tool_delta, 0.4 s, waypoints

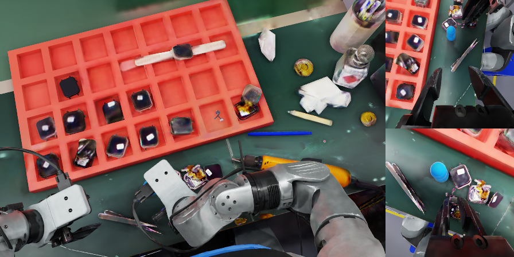R -32 683 69, -22 93 29, 78 -1 62, 14. L -184 631 40, 53 82 23, 43 -2 -90, 48. Camera 716, 0 96 30, 100 0 0

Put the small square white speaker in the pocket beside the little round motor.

R552600505522513453486 L500500500500500500501
